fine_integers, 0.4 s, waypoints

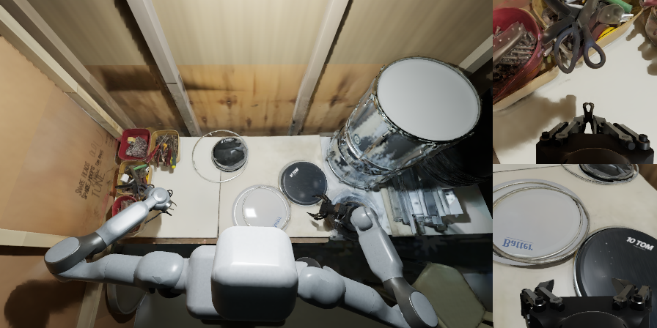R 323 -339 98, 32 54 -78, 93 -34 14, 89. L 332 428 89, 20 28 -94, 83 -55 1, 17. Camera 59 -26 1381, 35 2 -94, 3 -100 -1
32280,-33938,9762,-22105,-16249,-8834,8940,33205,42829,8865,-25952,-13946,-4728,1666

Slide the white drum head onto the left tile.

26931,-28481,4162,-19893,-17365,-6838,8940,33180,42813,8811,-25872,-14057,-4665,0
